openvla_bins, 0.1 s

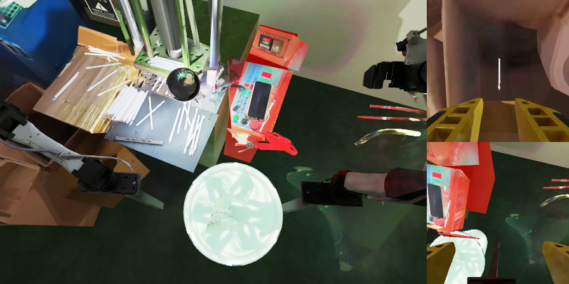R 485 -170 642, 1 -12 99, 100 6 -1, 94. L -873 -100 998, -37 13 92, 50 -81 31, 33. Camera 838, 0 -36 -93

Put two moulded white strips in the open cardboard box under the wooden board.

128 128 128 128 128 128 255 128 128 129 128 128 128 90
